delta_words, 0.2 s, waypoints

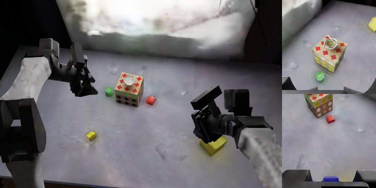R 199 727 357, -42 76 50, 78 2 63, 26. L -166 721 533, 81 54 23, 29 -2 -96, 53. Camera 834, 1 82 57, 100 -1 0

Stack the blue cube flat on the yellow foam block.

R right 51 up 9 near 2 tipaway 1 cw 8 close 11 L down 2 tipaway 0 open 1
